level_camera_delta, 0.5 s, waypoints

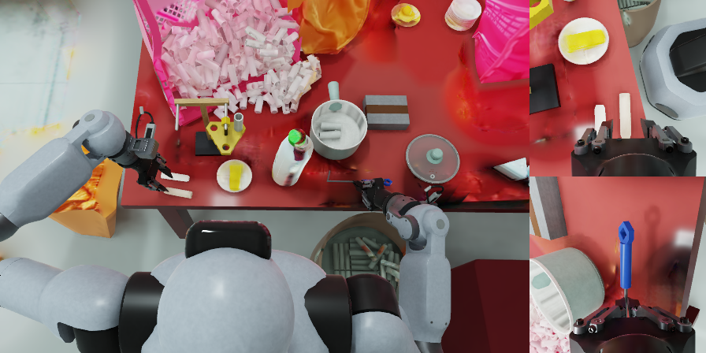R 273 1160 427, -36 71 60, -2 64 -77, 4. L -251 1128 409, 31 95 -6, -19 0 -98, 40. Camera 1208, 1 93 36, 100 -1 0

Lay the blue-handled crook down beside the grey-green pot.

R500528499499500501496 L500500500500500500501
